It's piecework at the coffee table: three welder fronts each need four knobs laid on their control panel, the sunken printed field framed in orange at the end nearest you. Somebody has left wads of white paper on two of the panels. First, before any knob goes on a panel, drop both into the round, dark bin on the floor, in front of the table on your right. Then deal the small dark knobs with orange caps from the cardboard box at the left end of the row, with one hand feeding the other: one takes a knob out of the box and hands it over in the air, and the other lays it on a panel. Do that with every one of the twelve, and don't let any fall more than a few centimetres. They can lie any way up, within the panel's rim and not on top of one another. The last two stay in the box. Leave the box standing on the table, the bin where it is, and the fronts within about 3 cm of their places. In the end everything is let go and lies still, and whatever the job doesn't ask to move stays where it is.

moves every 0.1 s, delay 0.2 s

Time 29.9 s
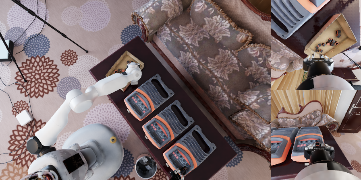C579 R588839187566560545554503416021e484783083 L496839370495586551400498494030e424751289

R500500500500500500508 L498522506501503500500
L497525508500503500500
R496491497 L498523509e498517509
R492483495 L498518510e499519509
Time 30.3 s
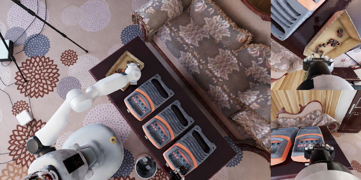C579 R588839188566560545554503416030e484783083 L496846372497586552400498497030e424754290

R483471502500500500510 L501512507
R475466510500500500510 L501508505
R466470526501498498507 L502503503501500500479
R462477536501497496500 L502500501501501500479
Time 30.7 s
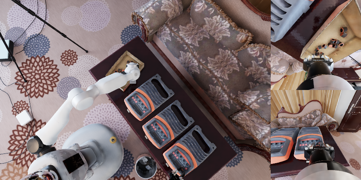C579 R582831188565562543553503415037e483783082 L495852375497586551400498497030e424759292

R457486547501494493500 L501500500500501500485
R456489554501491490500 L500500500500500500489
R454495555500490488500 L501489495500500500489
R454499554500489487500 L501480489500500499489e490485504
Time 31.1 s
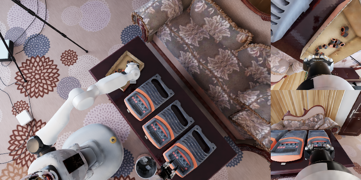C579 R567823204569554549558499419039e486782085 L495852375497586552400498498021e423759293

R453501553500488487500 L503470476499499498490e485474503
R454501552500489487500 L503469464496497498490
R454500553500489488500e524513534 L507470449489491494490
R454500553500489488500e525517539 L508474439482484489490
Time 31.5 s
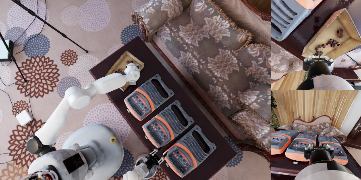C579 R551820226571539559568486428039e493783095 L495842368496586551400499495021e419752293

R455498553501489487500 L508478437479481487490
R454498553501489487500 L508482438478480487490
R455501552500489488500 L508484436478479487490
R456501552500489488500e516522550 L508484436478479487490
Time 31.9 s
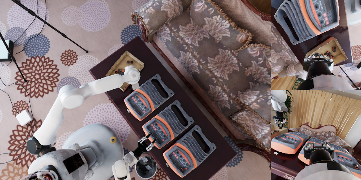C579 R533818248567524570574472438039e503788111 L498833343502597525406510467021e412744294

R459500551500490487500e512525552 L508483435478480487490
R459499551501491488500 L508484435478480487490
R464498546501494492500 L507484434478481487490
R469501540500496495500 L506484434478481487490
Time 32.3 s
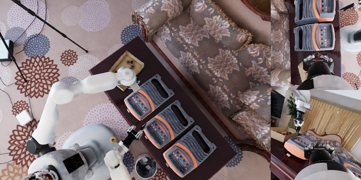C579 R515816269560511580576459449039e508794132 L502826317518598497424512436021e401741299

R478499529500498497500e499516535 L505485437482484489490e468496510
R485500520e498515525 L504486440486488492490e477492503
R495499509 L501491455493495496490
R499498503 L499495469497499499490
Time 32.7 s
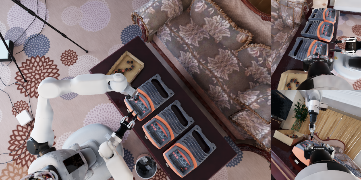C579 R505816282557509582576455453039e509798147 L506820293537590479444504417021e389740304

R503499499 L500497484e501489493
R502499499 L500497492e501489493
R502499499
R502499500
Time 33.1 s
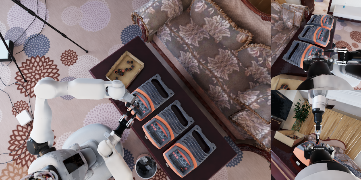C579 R504816283557509582576455453039e509800149 L506818286538590477445502417021e388738303

R502499500
R502499499
R502499499
R502499499
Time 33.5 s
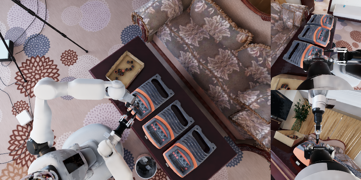C579 R504816283557509582576455452039e509800149 L506818286538590477445502417021e388737302

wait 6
R506502509
R512505517
R515505519
R514504516 Le504483487
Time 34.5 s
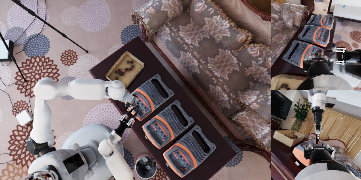C579 R506817286557509582576455452039e509800150 L506818285538590477445502417021e388736302

R508502509500500500469 Le504483487
R503500504500500500469 L500500504
R500499501500500499477 L500501502
R499498501500500499487
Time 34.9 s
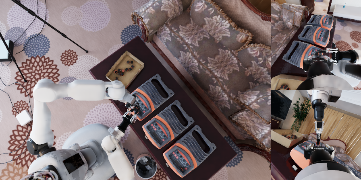C579 R510818290557509582576455452021e508800153 L506818285538590477445502417021e388732299

R499498501500500500487
R499498501500500500487
R499498501 L500500501500500500514
R499498501 L500500501500500500513
R504504496 L496496506500500500510e499486490
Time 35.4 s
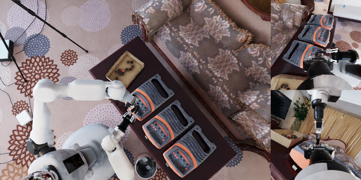C579 R510818290557510581575455452021e508800152 L506818285538590477445502417022e388731298

R509509492 L491493510e495481487
R521511474 L482498529501499501500
R530509460499501502490 L474508542501499503500
R538505449499506508490e496502441 L468517556504497507500e496496498
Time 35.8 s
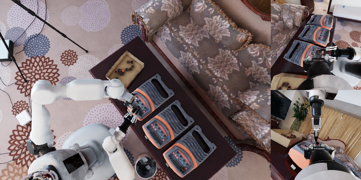C579 R514820286557509582576455452021e508800146 L502817289538590476445501417032e387728296

R538501446500509512490e492504443 L467518560506497510500e506493493
R538498445500510515490 L467518562507497513500
R538498444499511516490 L467518564507496513500
R539495445500512515490 L467520563508496513500
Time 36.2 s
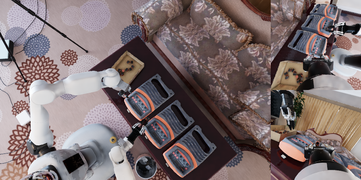C579 R530824264563521574576467444021e506799125 L489824311526595483447499415032e387728296

R539494445500512515490e483496456 L466520563508496512500
R540495445500511515490e481496458 L466520561507497513500
R541496445500512515490 L465519562507496513500e525516501
R543497444499513515490 L470518556506497510500
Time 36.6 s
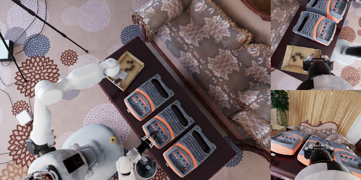C579 R546824241568537563572483433021e500795107 L475832335508599493452498412032e394731296

R543494444500512515490 L472517552505498508500
R544494443500512514490 L480515537503499505500
R546495442500512514490 L487513525
R543498446500509509490 L494506511
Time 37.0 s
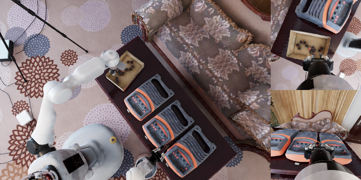C579 R561825218567554551562498422021e493791094 L464840354497600498455497411032e400738298

R543500448500506504490 L496503505
R535513458500503502490 L498500502
R530521466 L498500502
R519530481 L498500502
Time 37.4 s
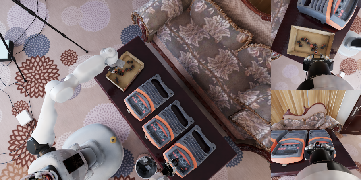C579 R577826199566560546556503417021e487789087 L463841356497600499455498411032e401740299

R512533490 L498500502
R505527498 L498500502
R502521499
R501510501
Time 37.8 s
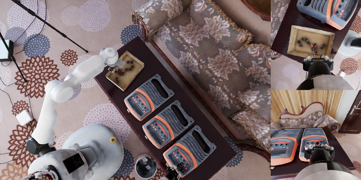C579 R583836194566560545555503417021e485790084 L463841356497600499455498411032e401740299

R500506500
R500502500
R500502500
R500502500
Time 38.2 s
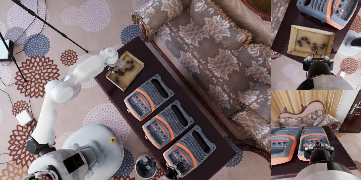C579 R583838194565560545555503417021e485790085 L463841357497600499455498411032e401740299

R500502500
R500502500
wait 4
R500501500500500500514 L501508501
R500500500500500500510 L502515501
R500500500500500500508 L502523501
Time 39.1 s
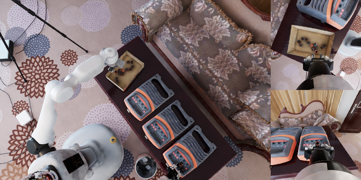C579 R583839194565560545555503417022e486790085 L463842357497600499455498411032e401741300

L503525501
R495491497 L503523500
R491481495 L503519498
R483470501500500499510 L503513498
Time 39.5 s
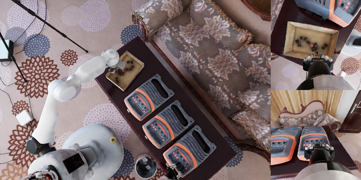C579 R582839194565561545555503417030e485790084 L463852358496600500454498411032e402745301

R476466510500500499510 L502510498
R465471528501497497507 L503506497499499499477
R459475541501496495500 L503503497499499499477
R453485552501492492500 L503500498499500499483
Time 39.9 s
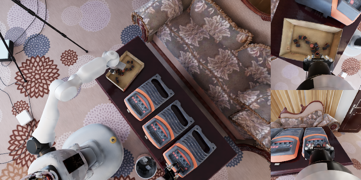C579 R574828196566560544554502416039e485789084 L463856358496600500454498411027e403747302

R453488557501489487500 L503500498500500499489
R453495556501488486500 L502489498500499499489
R450499557500488486500 L502478498499499499489
R452499555500488486500 L506466493
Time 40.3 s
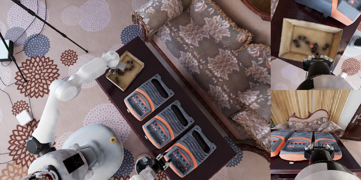C579 R557822218569548554564494423039e491791091 L463855357496600500455498411021e403746301

R451499556501487486500 L509461489
R452499554501488486500 L518463475499501496490
R452500555500488486500 L521469465498502494490
R452499555500488486500 L528476451495503491490
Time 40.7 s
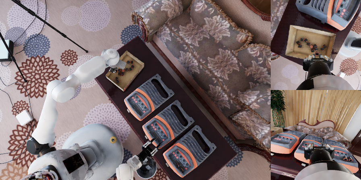C579 R540819240569532565572479434039e499796105 L466841353498600499455498411021e400739299

R454499554501489486500 L533479442494503489490
R455499554501489486500 L535482436493503488490
R456500553500489486500 L535483435493504488490
R461500548500492489500e505516551 L535483435493504488490
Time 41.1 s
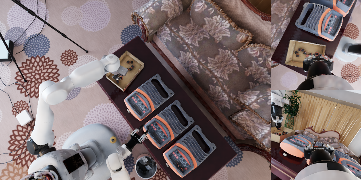C579 R521816263563516576576464445039e505802124 L479832333513599492452500412021e395731296

R466500543500495493500e502514550 L535483435493503488490
R476500531500498497500 L534482435493503488490e494487491
R484498521 L534482434494504489490e497488490
R494499510 L530484441496503491490
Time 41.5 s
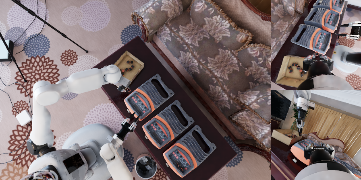C579 R506816280557509582576456452039e507807142 L493825309530594482448500414021e390727294

R498499503 L527486445496503493490
R502499499e503488501 L519490460497502497490
Re503486501 L514492472
R501497500 L507496487e507491488
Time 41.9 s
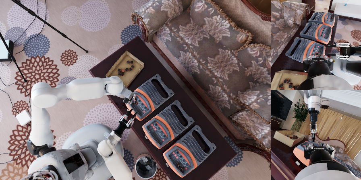C579 R504816283557509581576456452039e507807148 L504819289538590477445502417021e391724291

L503498494e504493491
hold
hold
hold
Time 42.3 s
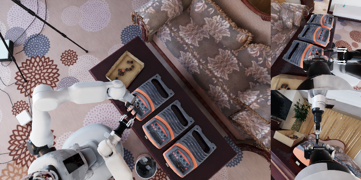C579 R504816283557509581575455452039e508805148 L506818286537590477445502417021e393722288

hold
hold
hold
hold
hold
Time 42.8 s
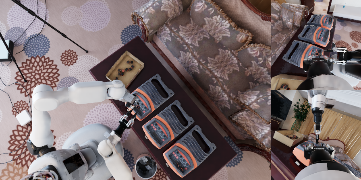C579 R505816283557509581575455452039e508805149 L506818286538590477445501417021e393722288

R507502508
R515503516
R518503517
R517502515 Le502494493
R509501509500500500469 Le502494493
R504499503500500500469
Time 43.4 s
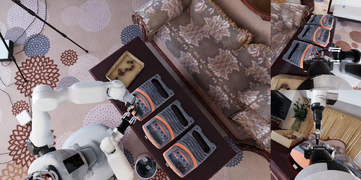C579 R510817289557509582576455452039e508804151 L506818286538589476445501416021e393721288

R500499501500500500477
R500499500500500500488
R500499500500500500488
R500499500500500500488
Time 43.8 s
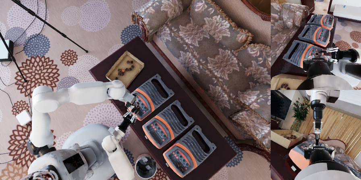C579 R511817290557509581575455452020e508804151 L506818286538590477445502416021e394720287

L500500499500500499514
L500500499500500499513
R504504496e502493495 L496496504500500500510
R509509492e502494489 L494492511e495494496
R520510477 L488499529504504500500e496499500
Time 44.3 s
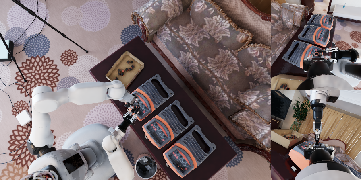C579 R511817289557509582576456452020e508803149 L505818285538589476445501417032e393720287

R529508464499502501490 L484508545507507501500
R534505453499505507490 L484514550514517502500
R534502449499508512490e493501447 L486515549520526503500
R537497446500510514490e490502449 L487514545523529504500
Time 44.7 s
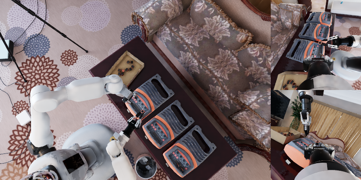C579 R522822277559513580576458450020e508801136 L499820299534592480433508426032e393720287

R536499447500511516490 L487513545523529503500
R537498447500512516490 L487514543522529503500e503504503
R537496448500512516490 L487514543522529504500e500505505
R538495447500512516490 L488514541522529503500
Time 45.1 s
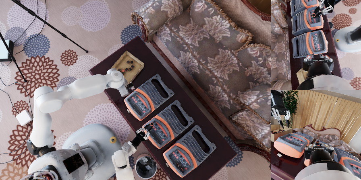C579 R537824255566529569575475439020e504799117 L493826317523597499408522468032e396721286

R539494447499512515490 L488514541522530503500
R540495446499512515490 L485515540522530504500
R541495446500512515490e484492471 L486514539522529504500
R542496446500512514490e485494474 L485515538521530504500e488503509
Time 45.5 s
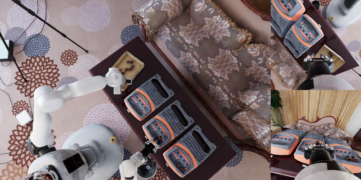C579 R551825233567547557568491427020e498794103 L488831335523595521404520517032e395722287

R543496446500512514490 L485516537521530504500e485506513
R540501449500508509490 L486519537516524503500
R539502453500505504490 L488520534513519503500
R531517462499503502490 L492518528507510501500
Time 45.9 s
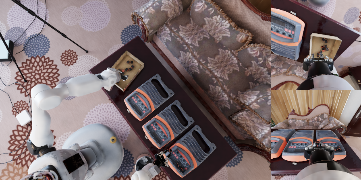C579 R566824212564559548559502419020e492791093 L483836352531588537419503559032e392723290

R526524472 L497516519502503500500
R516530484 L501508511
R510531491 L501502505
R504525498 L502499502
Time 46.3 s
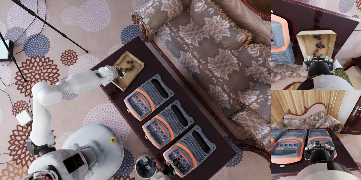C579 R577831201565560546556503418020e488791087 L481843360532586540424498565032e392727294

R502520499 L502499502
R501510500 L501499502
R500506499
R500503500
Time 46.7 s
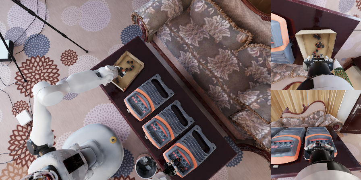C579 R578838201565561546556503417020e488792087 L481842360533586540424498565032e392727294

R500502500
hold
hold
hold
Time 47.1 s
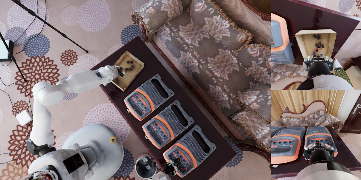C579 R578838201565561546556503417020e488792087 L481842360533586540425498566032e392727294

hold
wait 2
R500501500500500500514 L501508501
R500501500500500500510 L501515501
R500501500500500500508 L502522503
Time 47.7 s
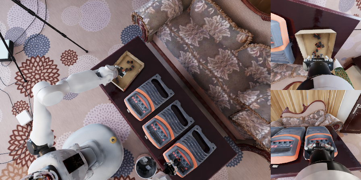C579 R578838201565561546556503417021e488792087 L481843361533585540425498566032e393728294

L505522505
R497494498 L506520506
R494487496 L507516506
R488477498500500499510 L507511505
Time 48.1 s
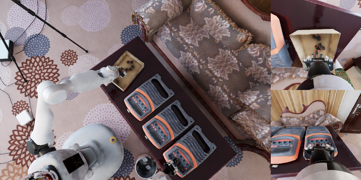C579 R577839200564561546556503417029e487791087 L482852363533586540425498566032e396733296

R484470501501500499510 L506508504
R477472512501499499508e500491500 L504503502500501500476
R474475519e505492505 L502501500500501500476
R468482530500496496500 L502499499500500500483
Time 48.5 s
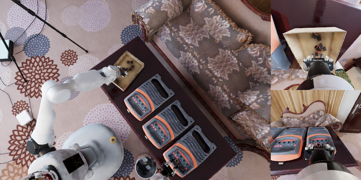C579 R572830200565561545555503417038e487790086 L484856365533586540425498566026e398736298

R466486537501494493500 L501499499500500500491
R463492542501492490500 L498491495500500500491
R461495545501491488500 L495483491500500500491
R460499545500490488500 L492472484
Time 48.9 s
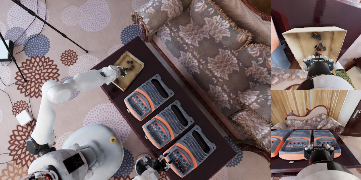C579 R560823214568554550560498420039e491789091 L484855364533586540425498566019e397734297

R460499545500490488500 L490468478498498500490
R461499545500490488500 L495468468493491499490
R460499545500489488500 L501471463489485498490
R461499544501490488500 L509475457484479497490e496489491
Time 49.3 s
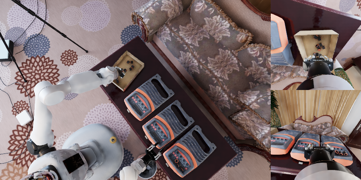C579 R546821232570540559569486429039e497793100 L480843357531587539421501561019e393727294

R461499544501490488500 L512478457480474496490e501494494
R461500544500490488500 L517481457479472496490
R462499543500490488500e511519538 L519481459480472496490
R462499544501490488500e509520539 L521484457479472496490
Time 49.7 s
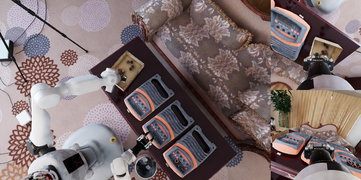C579 R531818250567526569574474438039e503797114 L483835339523594524405517526019e392723291

R465500543501491488500 L519486458479472496490
R466500542500492488500 L519486458479472496490
R467500541500492489500 L519486457479472496490
R471500535500494493500 L519486456479472497490
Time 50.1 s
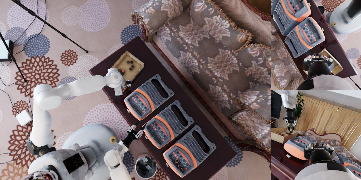C579 R516816268561513578576461448039e507803130 L491829322523597505405523479019e394724290

R477500529500497496500 L518486456478472497490e494507509
R484498521 L518486455478472496490e490507511
R489499515 L517487455478472496490
R496500507 L516488454482478497490
